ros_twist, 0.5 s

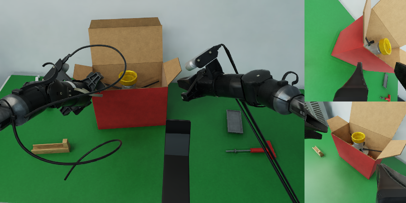R 393 -47 244, 58 67 -47, 76 -65 1, 0. L 373 200 215, 74 -24 -63, 33 -69 64, 60. Camera -196 11 752, 71 3 -70, 5 -100 0

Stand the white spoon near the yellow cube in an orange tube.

right_twist: {linear: {x: 0.000, y: 0.000, z: 0.000}, angular: {x: 0.00, y: 0.00, z: 0.00}}
right_gripper: {position: 0.000}
left_twist: {linear: {x: -0.001, y: 0.075, z: -0.051}, angular: {x: -0.45, y: 0.08, z: 0.56}}
left_gripper: {position: 0.053}
